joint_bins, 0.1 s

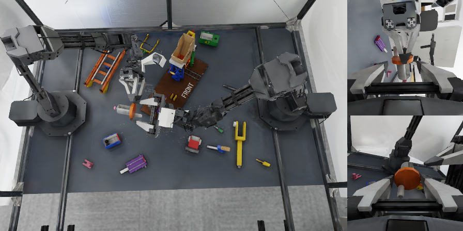R joints 12 28 16 35 -51 -44, -54 127 189, 21 98 1, 93 -20 32, 55. L joints 29 13 20 -57 101 48, -11 133 203, -95 -4 -32, -32 13 94, 61. Camera -319 -13 968, 30 1 -95, -2 -100 -1

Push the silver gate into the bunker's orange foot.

128 128 128 128 128 128 59 128 127 120 134 126 132 255
